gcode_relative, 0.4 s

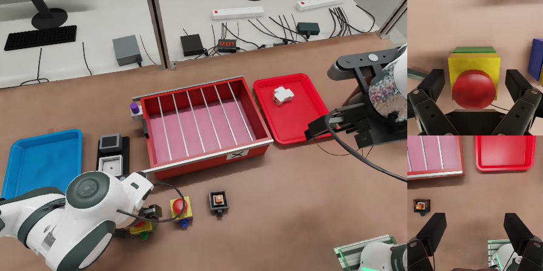R 329 -345 339, 24 -3 -97, -5 -100 2, 82. L 284 167 54, 0 0 -100, -3 -100 0, 83. Camera 143 -7 790, 47 -10 -88, -22 -98 -1

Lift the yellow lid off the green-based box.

T1 G91 G1 X-13.3 Y38.5 Z-11.7 A-0.6 B-3.4 C0.3 S82.6
